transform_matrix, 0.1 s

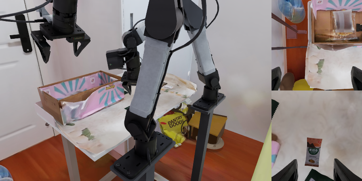R 243 4 55, 12 -24 -96, -88 -48 2, 51. L 274 306 271, 43 0 -90, 0 -100 0, 98. Camera -276 573 401, 62 -68 -40, -74 -67 -1
right matrix: 0.467 -0.876 0.116 0.243 -0.842 -0.481 -0.242 0.004 0.268 0.015 -0.963 0.055; gripper: 0.051
left matrix: 0.901 0.000 0.434 0.274 0.001 -1.000 -0.003 0.306 0.434 0.003 -0.901 0.271; gripper: 0.098

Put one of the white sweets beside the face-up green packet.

right matrix: 0.468 -0.876 0.114 0.243 -0.843 -0.481 -0.241 0.004 0.266 0.016 -0.964 0.054; gripper: 0.050
left matrix: 0.901 0.000 0.434 0.274 0.001 -1.000 -0.002 0.306 0.434 0.002 -0.901 0.271
